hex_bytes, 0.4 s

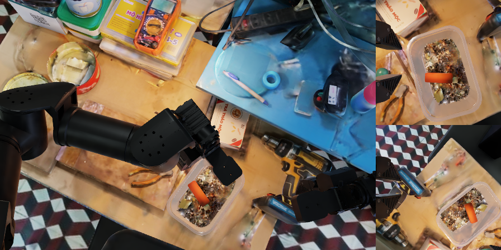R 267 884 54, -17 98 -4, -26 0 97, 22. L 18 952 160, 1 100 0, -80 0 -60, 43. Camera 1108, 0 97 25, 100 0 0

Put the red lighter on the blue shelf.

8158078088078077FAC9F933888854801800800996
